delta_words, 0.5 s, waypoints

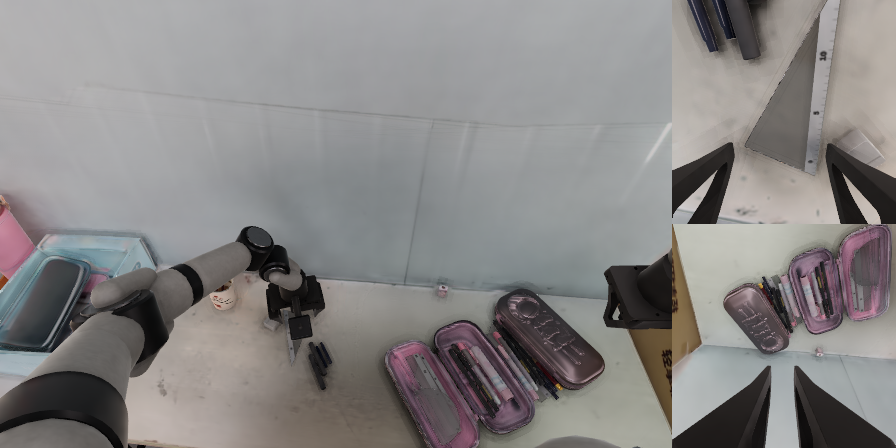R 366 472 291, -1 98 20, -100 -1 -1, 17. L -98 773 494, 1 100 0, -98 1 -21, 71. Camera 792, -1 70 71, 100 2 0

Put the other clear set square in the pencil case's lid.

R right 0 tipaway 0 open 1 L right 2 down 8 tipaway 0 close 6
